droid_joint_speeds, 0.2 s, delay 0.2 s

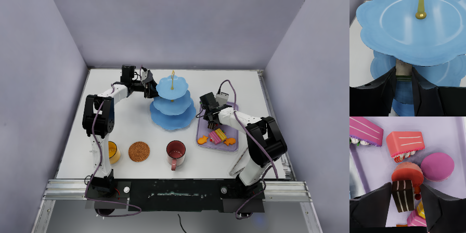R joints 26 99 59 -22 32 40, 363 -211 49, 58 -32 -75, -41 -91 6, 51. L joints -8 125 90 -2 80 38, 462 74 142, 0 -99 -11, -100 0 -3, 25. Camera -165 19 933, 52 -1 -86, 0 -100 2

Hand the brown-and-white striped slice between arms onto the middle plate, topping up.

[-0.01, 0.00, 0.00, 0.00, 0.00, 0.00, 0.43, -0.01, -0.01, 0.04, -0.11, -0.01, 0.08, 1.00]
